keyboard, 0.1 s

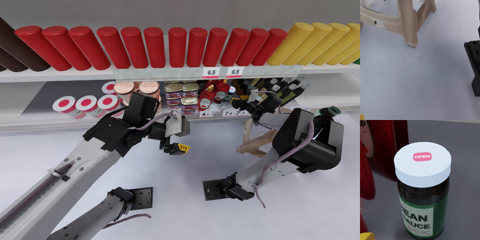R 392 485 438, -32 30 90, 94 2 33, 61. L 37 350 124, 90 43 -2, -1 -1 -100, 70. Camera 572, 3 87 48, 100 -4 0

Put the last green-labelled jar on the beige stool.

R> a1 f5 w6 q1
